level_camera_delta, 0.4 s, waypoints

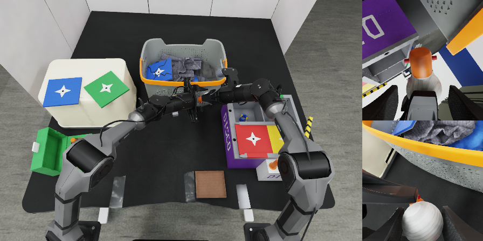R 117 647 476, -64 66 39, 75 46 47, 37. L 105 640 467, 80 39 46, -19 -55 81, 51. Camera 857, 2 87 50, 100 -2 0

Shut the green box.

R505497501502499498489 L413439522521499509476
